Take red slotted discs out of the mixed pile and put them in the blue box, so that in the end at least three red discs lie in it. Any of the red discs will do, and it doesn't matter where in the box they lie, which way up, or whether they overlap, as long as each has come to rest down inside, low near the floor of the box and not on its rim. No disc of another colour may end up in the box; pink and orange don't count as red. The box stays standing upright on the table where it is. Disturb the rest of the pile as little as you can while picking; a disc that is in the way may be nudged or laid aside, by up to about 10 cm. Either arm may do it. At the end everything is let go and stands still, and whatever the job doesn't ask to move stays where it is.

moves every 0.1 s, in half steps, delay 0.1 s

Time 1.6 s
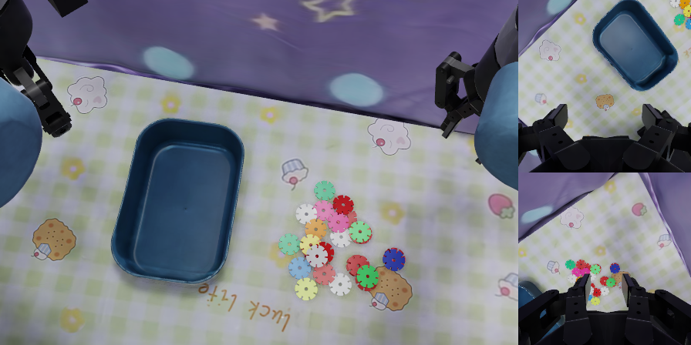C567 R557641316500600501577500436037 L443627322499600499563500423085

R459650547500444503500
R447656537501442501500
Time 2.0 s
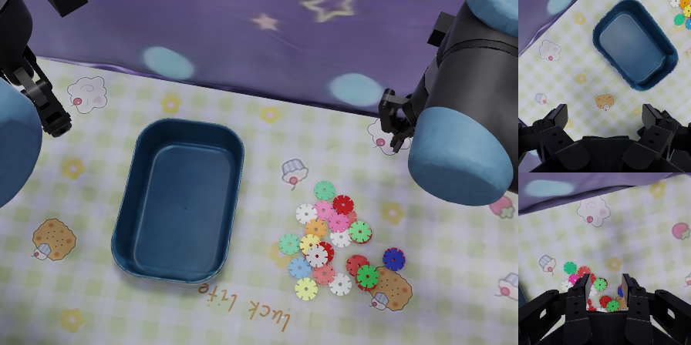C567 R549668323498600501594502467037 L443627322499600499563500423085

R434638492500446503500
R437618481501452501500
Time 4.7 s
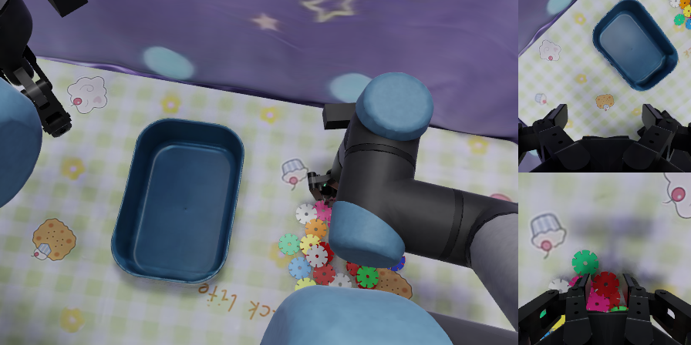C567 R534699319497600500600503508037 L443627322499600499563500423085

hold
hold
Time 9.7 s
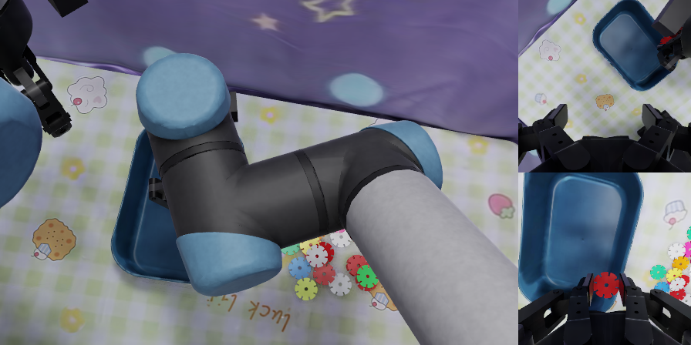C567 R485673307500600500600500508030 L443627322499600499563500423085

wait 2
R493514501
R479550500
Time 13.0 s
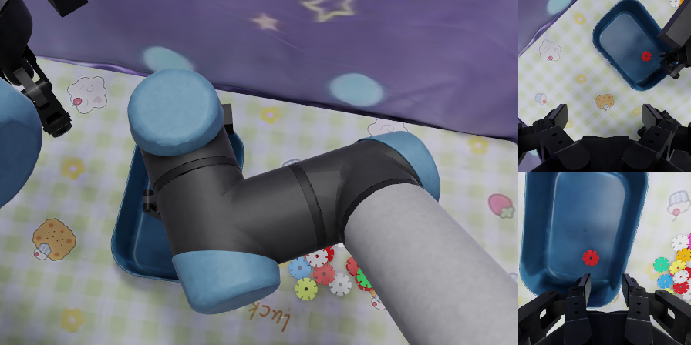C567 R485669303500600500600500508037 L443627322499600499563500423085

hold
hold
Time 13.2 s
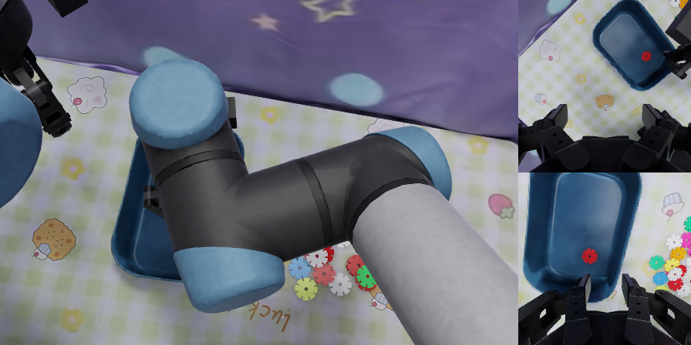C567 R485669303500600500600500508037 L443627322499600499563500423085

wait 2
R504502502
R515508505500498500500
R532516506500492500500
R550524509500488500500
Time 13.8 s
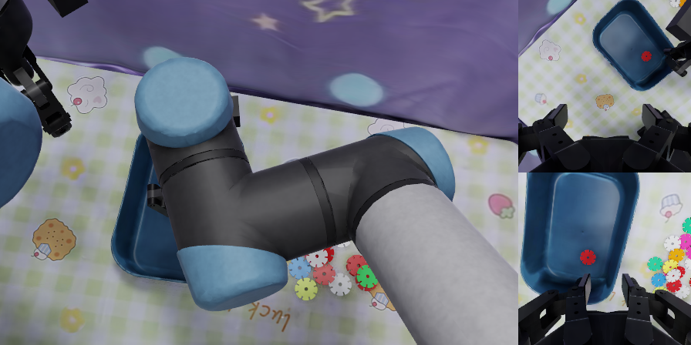C567 R487670304500600500600500509037 L443627322499600499563500423085

R566530508500484500500
R579536507500482500500
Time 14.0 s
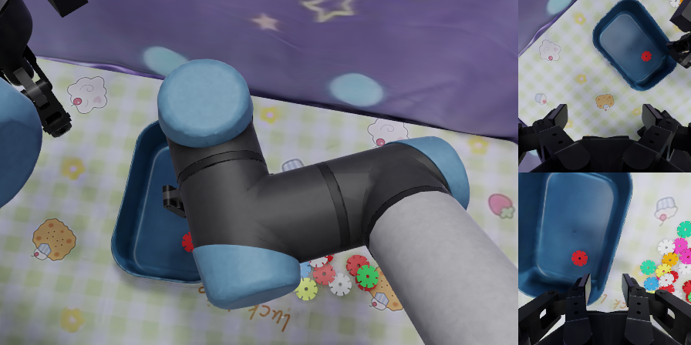C567 R493673305500600500599500514037 L443627322499600499563500423085

R589542504500478500500
R595544498500476500500
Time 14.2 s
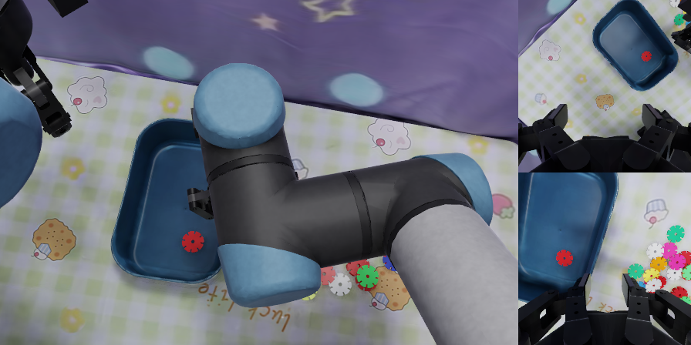C567 R500676306500600500598500520037 L443627322499600499563500423085

R597546491500476500500
R597546486500474500500
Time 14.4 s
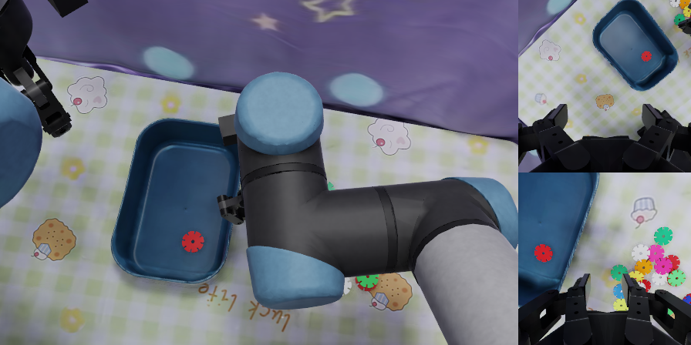C567 R509680305500600500596500528037 L443627322499600499563500423085

R593546478500474500500
R588546475500474500500
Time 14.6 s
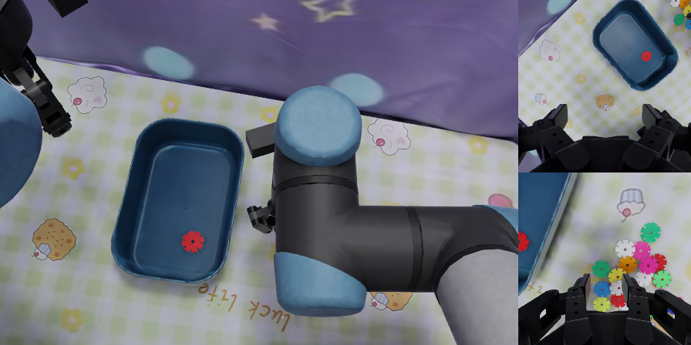C567 R518684304500600500593500536037 L443627322499600499563500423085

R580542469500476500500
R571540469500478500500
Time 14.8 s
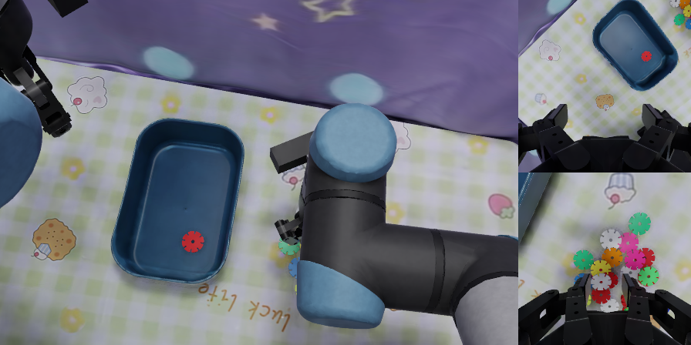C567 R526688302500600500590500543037 L443627322499600499563500423085

R561534467500480500500
R550532469500482500500
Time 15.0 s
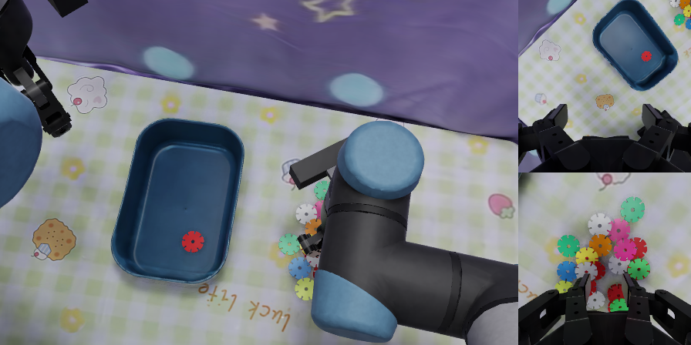C567 R532692299500600500587500549037 L443627322499600499563500423085

R539524471500484500500
R528520478500488500500
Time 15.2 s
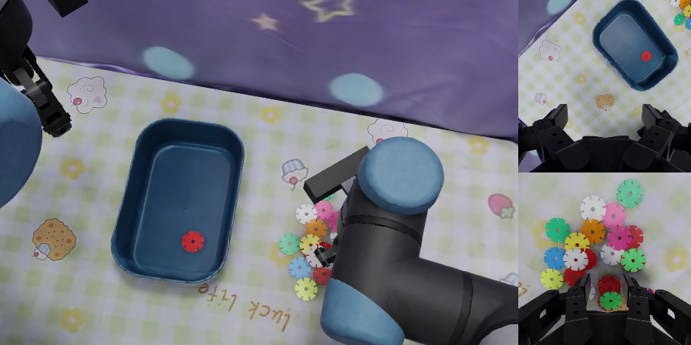C567 R536694296500600500585500553037 L443627322499600499563500423085

R516512485500492500500
R506506492
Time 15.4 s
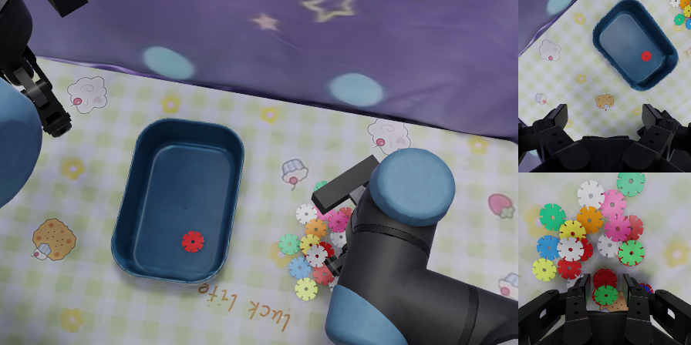C567 R538695295500600500583500556037 L443627322499600499563500423085

R500502497
hold
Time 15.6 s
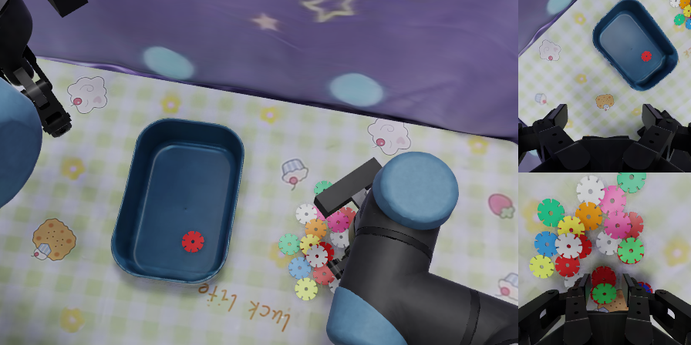C567 R538695295500600500583500556037 L443627322499600499563500423085

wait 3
R499502499
R499504499
R499506499
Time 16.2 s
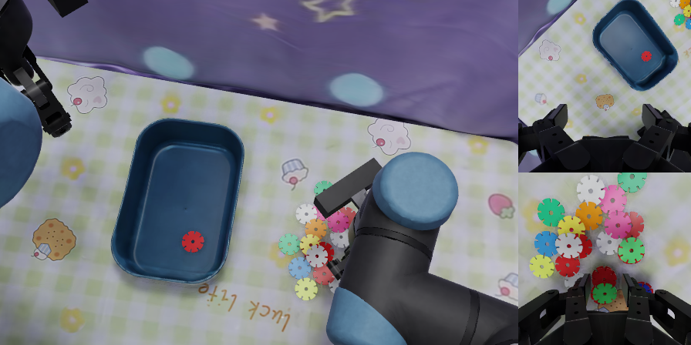C567 R538696295500600500583500556037 L443627322499600499563500423085

R499506499
R499506499
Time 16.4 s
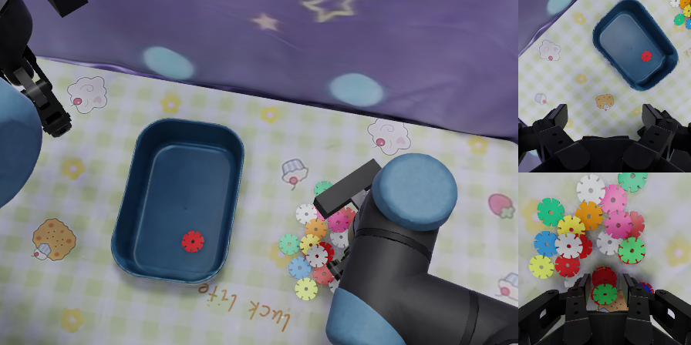C567 R538696295500600500583500556037 L443627322499600499563500423085

R499506499
R499506499
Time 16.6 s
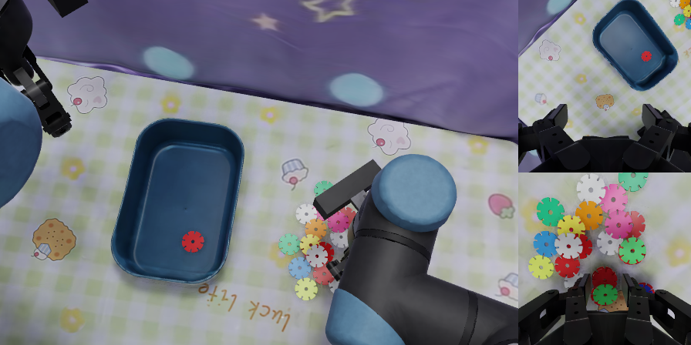C567 R538696295500600500583500556037 L443627322499600499563500423085

R499506499
R499506499
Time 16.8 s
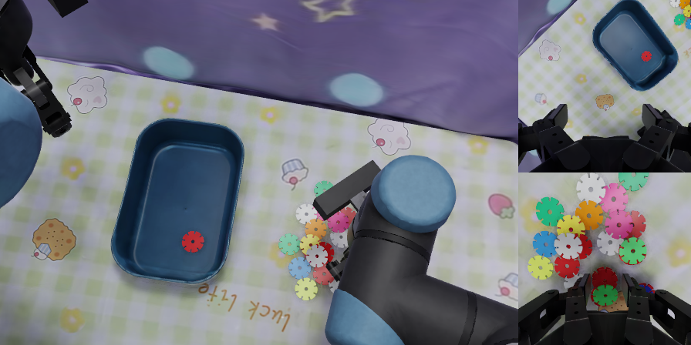C567 R538697295500600500583500556037 L443627322499600499563500423085

R499506499
R497506500
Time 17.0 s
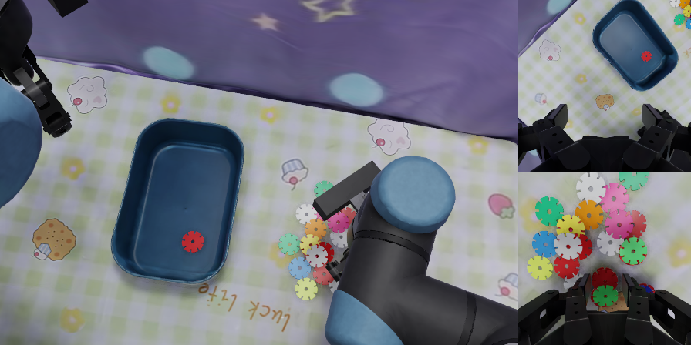C567 R538697295500600500583500556037 L443627322499600499563500423085

R497506500
R499506499
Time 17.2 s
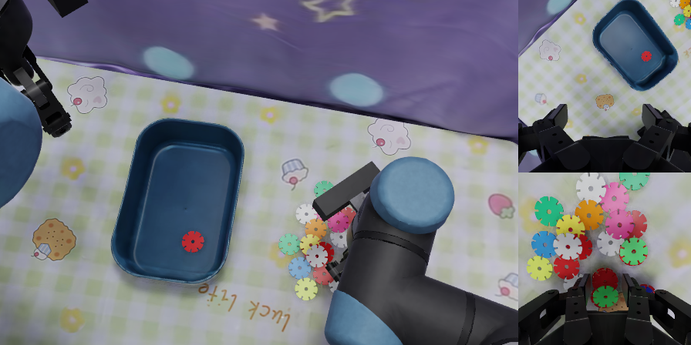C567 R537698295500600500583500556037 L443627322499600499563500423085

R499506499
R499506499
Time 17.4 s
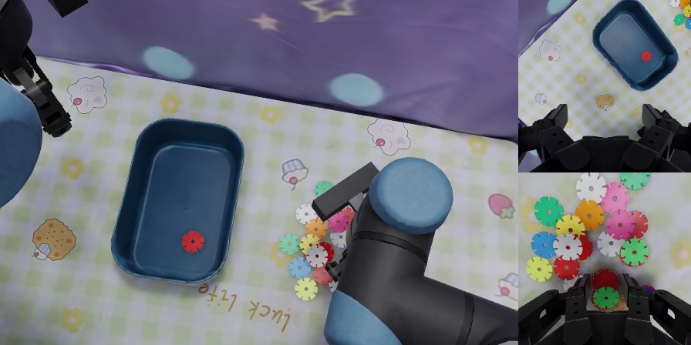C567 R537698294500600500583500556037 L443627322499600499563500423085

R500504500
R500504500
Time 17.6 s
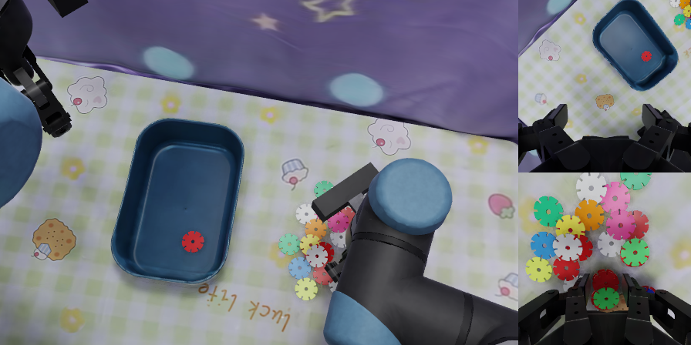C567 R537699295500600500583500556037 L443627322499600499563500423085

R500504500
R500504500
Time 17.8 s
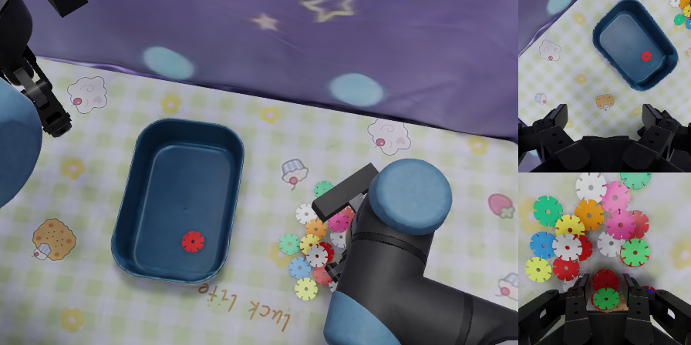C567 R537699295500600500583500556037 L443627322499600499563500423085

R499504499
hold
